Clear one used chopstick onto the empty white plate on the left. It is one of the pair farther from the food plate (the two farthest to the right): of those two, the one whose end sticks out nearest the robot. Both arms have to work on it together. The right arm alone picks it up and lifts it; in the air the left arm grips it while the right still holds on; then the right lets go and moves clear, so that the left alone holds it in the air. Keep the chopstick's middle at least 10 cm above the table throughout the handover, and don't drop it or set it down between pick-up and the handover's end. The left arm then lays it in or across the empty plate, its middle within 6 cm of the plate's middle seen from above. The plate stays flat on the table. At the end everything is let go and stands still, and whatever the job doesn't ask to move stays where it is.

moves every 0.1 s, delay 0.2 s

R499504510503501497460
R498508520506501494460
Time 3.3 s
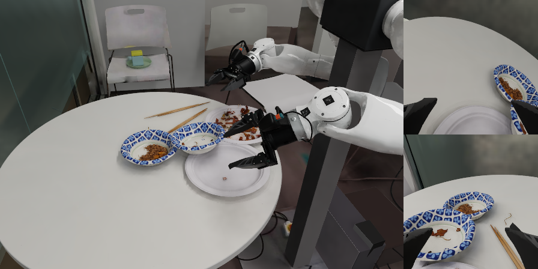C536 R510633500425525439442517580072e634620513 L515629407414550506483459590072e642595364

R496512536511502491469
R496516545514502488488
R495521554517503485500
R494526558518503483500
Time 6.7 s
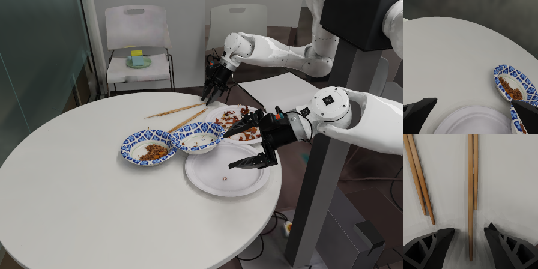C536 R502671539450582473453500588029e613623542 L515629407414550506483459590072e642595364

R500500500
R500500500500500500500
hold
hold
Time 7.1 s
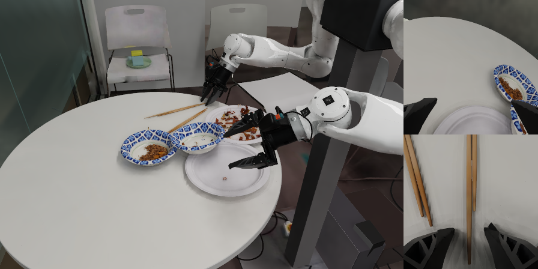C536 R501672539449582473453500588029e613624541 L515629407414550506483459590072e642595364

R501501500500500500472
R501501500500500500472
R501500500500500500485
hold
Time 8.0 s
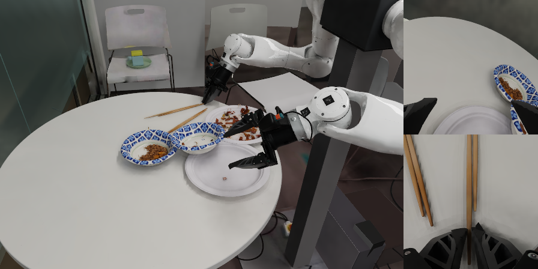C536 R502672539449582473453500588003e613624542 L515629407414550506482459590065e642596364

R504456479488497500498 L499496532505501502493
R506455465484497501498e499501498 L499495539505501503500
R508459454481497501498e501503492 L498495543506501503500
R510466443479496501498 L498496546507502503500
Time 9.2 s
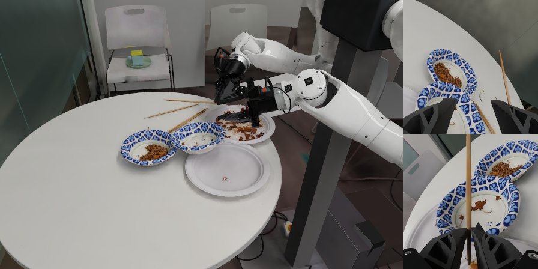C536 R513640484457542420443556560003e618626524 L511626452409538519491439579033e630620388

R506499475492498500498 L489505510502501500500
R502499488496499500498 L493503503
R501500496 L497501501
Re501500505
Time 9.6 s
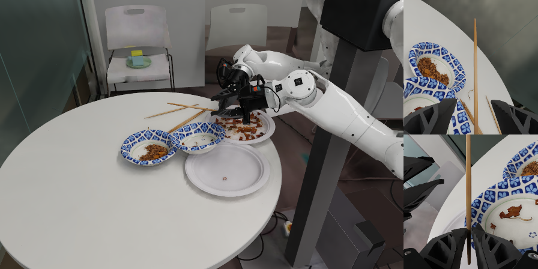C536 R516640471459530414442564550003e621626515 L506627459409536522493436576033e626623394

Re501500505
hold
hold
hold
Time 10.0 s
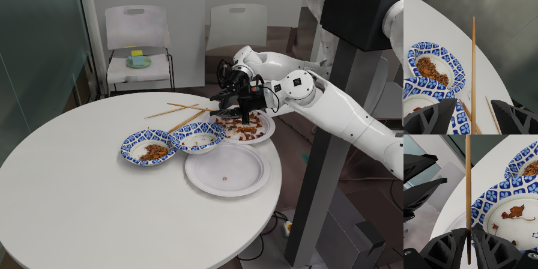C536 R516640470459529413442565549003e621626515 L506627459409536522493435576033e625623394

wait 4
L493503501500500501491
L486506503500500501491
L481508504499500500495
L479508505
L483507504
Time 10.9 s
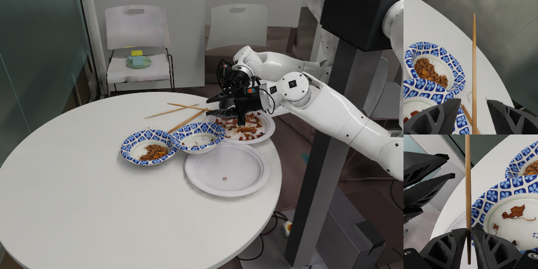C536 R516640470460529413442565549003e621626516 L502629460409535522493435576025e623623396

L488506503
L494503502500500500476
L498501501500501501476
L500500501500501501489
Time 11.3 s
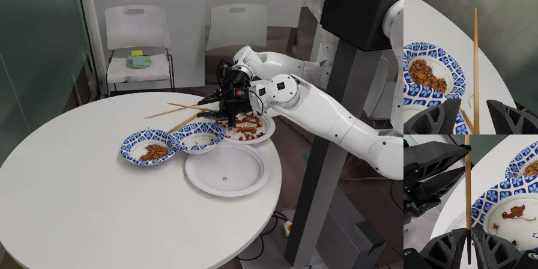C536 R516640470460529413442565549003e621626516 L496631461409536521493436576018e618624398

hold
hold
hold
hold
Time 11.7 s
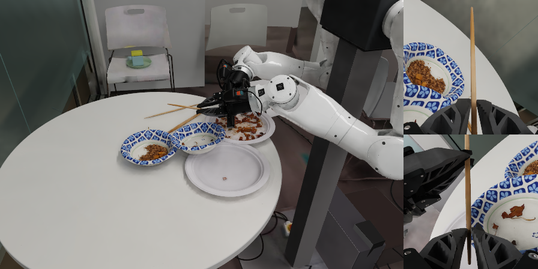C536 R516640470460530413442565549003e621626516 L496631461409535522494436576004e618624398

hold
hold
hold
R500500500500500500522
R500500500500500500522
R500500500500500500516
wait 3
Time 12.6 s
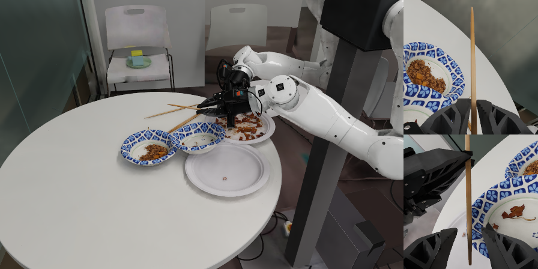C536 R516640470460529413442565549023e621626516 L496632461409535522494436576004e618624398

hold
R504497509499501501512
R507494519498502502512
R509492537497505502540
R510490548496506503538
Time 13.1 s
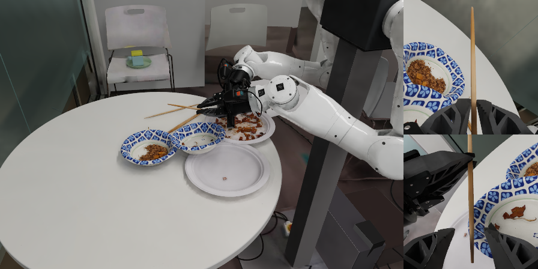C536 R517638472459528413441565548031e622626517 L496632461409535522494436576004e618624398

R507492554497506504524e516492526
R504494555497506504507e513492531
R502499549497506502500 L506500494497499496497
R501499542497505501500 L511500487495499492497
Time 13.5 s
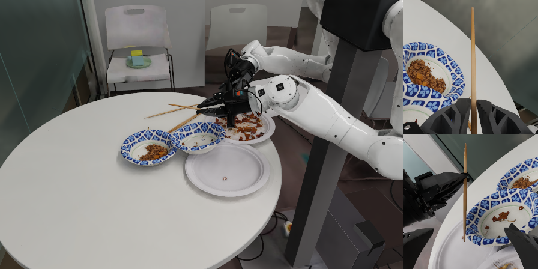C536 R520633490452519415440564548071e628623523 L496632461409535522494436576004e618624398

R499499530498503501500e504494521 L519498478492498488497
R499500522499503501500e505493523 L524499471489497485497
R501503511 L528502468488498483497
R501503504 L529508465486498481497
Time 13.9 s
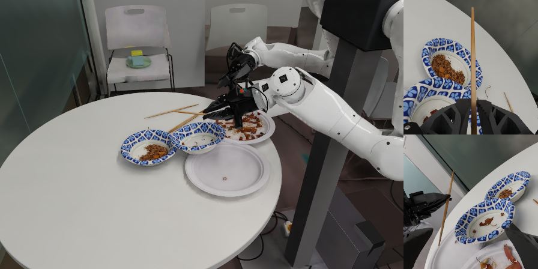C536 R520632505446514417441565549071e630621530 L502633454415551515483446583004e618623397

R500501501 L526520467485497480497
R500501501e504495512 L522528472486497481497
R500501501e504494515 L517539480485497480497
R501503499 L513545485485497479497e525516632
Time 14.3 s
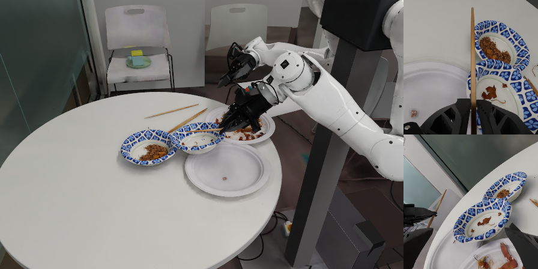C536 R520632507445514417442565549071e631620533 L514640440433574499468472591004e617624400

R500500500 L515554494492495481497e519506590
L513554496496496486497
L505539495497499494497
Re502495511 L501529499
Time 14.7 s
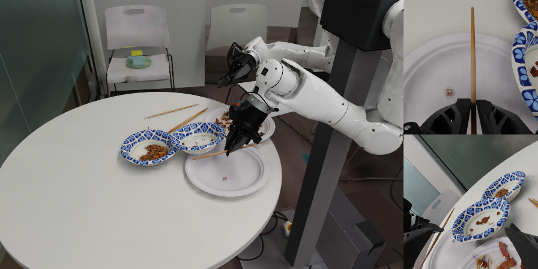C536 R521633507446514417442565549071e632619536 L518657435453586482461497592004e622627428

Re502495511 L501519499
L501512500
L500505500
L500502500
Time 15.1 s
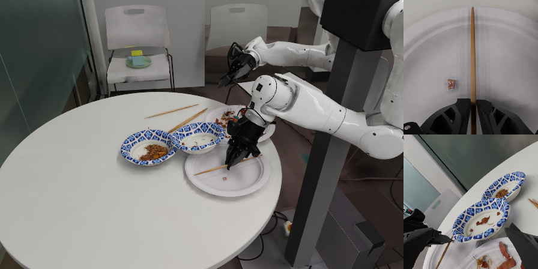C536 R521633507446514417442565549071e632618538 L519667434455587481460500592004e622628424

hold
hold
hold
hold
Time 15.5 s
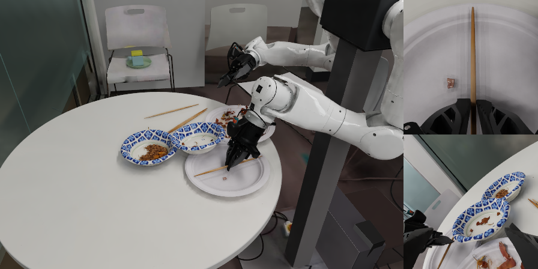C536 R520632507445514417442565549071e632618538 L519668434456587481461500592004e623628423

hold
L500500500500500500517
L500500500500500500517
L500500500500500500512
hold
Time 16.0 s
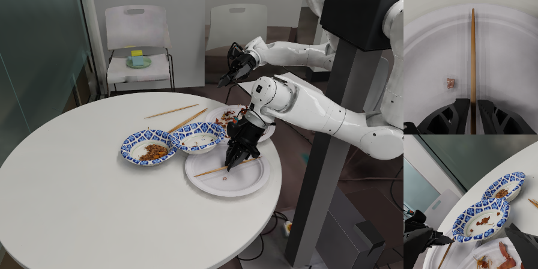C536 R520632507445514417442565549071e633618538 L519668434456587481461500592013e622628423

hold
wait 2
L500492500500500501511
L500483500500500501511
L500469501498504507526
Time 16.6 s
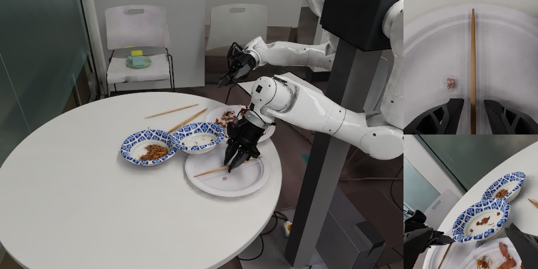C536 R520632507445514417442565549071e633618538 L519668434455587480460501592021e623628423

L499460501496508512521
L500457501495510514511
L499456502496510514500e508498465
L500467501497508510500e504497469
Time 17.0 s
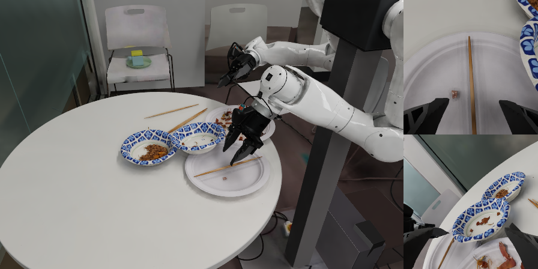C536 R520632507445514417442565549071e633618538 L519658434447582480466500594048e625628421

L499476501498506507500
L500488501499503504500
L500495500
hold
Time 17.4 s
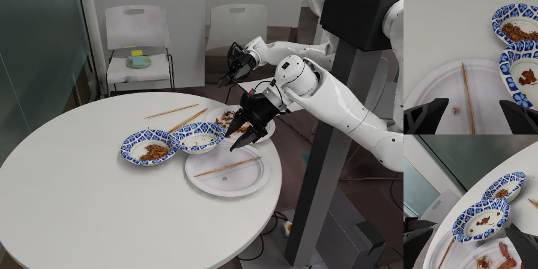C536 R520632507445514417442565549071e633618538 L518644434433572484477500597049e627627410

hold
hold
hold
hold
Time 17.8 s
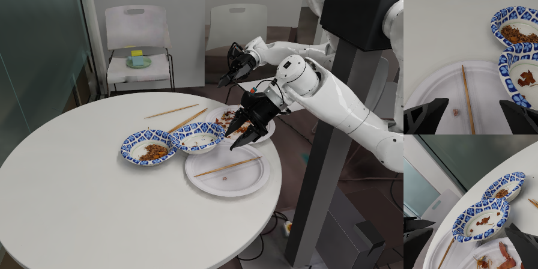C536 R520632507445514417442565549071e633618538 L518643434432572484477500597049e627627409

hold
hold
hold
hold
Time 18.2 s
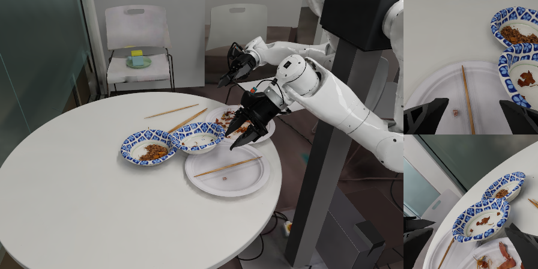C536 R520632507445514417442565549071e633618538 L518643434432572484477500597049e627627409

hold
hold
hold
hold
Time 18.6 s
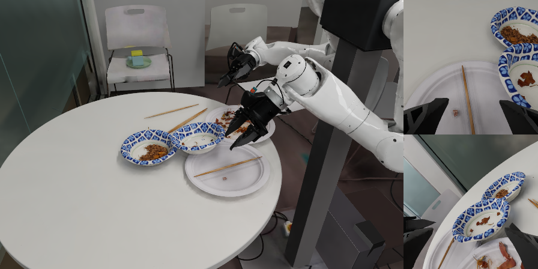C536 R520632507445514417442565549071e633618538 L518643434432572484477500597049e627627409

done
